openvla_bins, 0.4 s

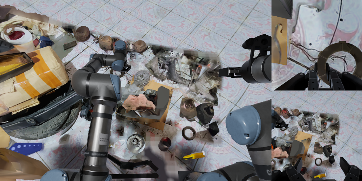R 361 -58 694, 0 1 100, 100 3 0, 88. L -102 -145 1485, 0 48 87, -99 -14 7, 22. Camera 1248, 1 -48 -88

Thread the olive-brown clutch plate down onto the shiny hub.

128 128 128 128 128 128 255 129 117 101 128 128 128 27
